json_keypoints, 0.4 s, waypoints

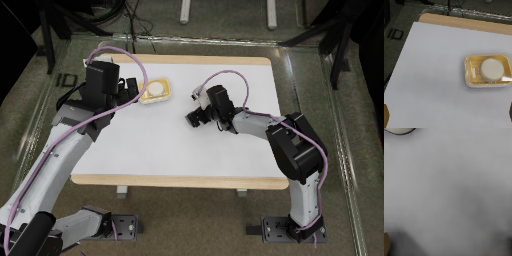R 443 5 17, 52 49 -70, 68 -73 -1, 94. L 372 267 266, 75 17 -64, 22 -98 0, 94. Camera -11 40 854, 40 -1 -92, 1 -100 2
{"right": {"points": [380.9, -54.1, 101.4, 403.8, 47.0, 18.2, 481.9, -36.5, 16.7]}, "left": {"points": [282.3, 246.4, 343.3, 384.6, 211.0, 266.1, 359.3, 322.6, 266.3]}}

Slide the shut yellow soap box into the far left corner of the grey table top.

{"right": {"points": [353.2, -195.1, 165.6, 382.3, -100.7, 76.7, 451.1, -192.1, 75.8]}, "left": {"points": [360.9, 101.1, 265.8, 462.3, 104.8, 179.8, 396.6, 198.4, 182.4]}}
